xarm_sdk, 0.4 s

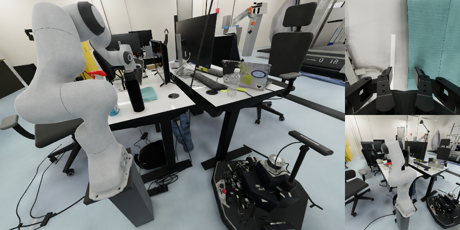R 668 -169 34, 0 0 -100, -100 -4 0, 38. Camera -409 -209 413, 79 -20 -57, -30 -95 -8
arm.set_servo_cartesian([668.4, -169.2, 34.2, -179.9, 0.2, -87.9])
arm.set_gripper_position(383)

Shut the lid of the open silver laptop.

arm.set_servo_cartesian([667.1, -169.1, 49.8, -179.9, 0.2, -88.0])
arm.set_gripper_position(380)
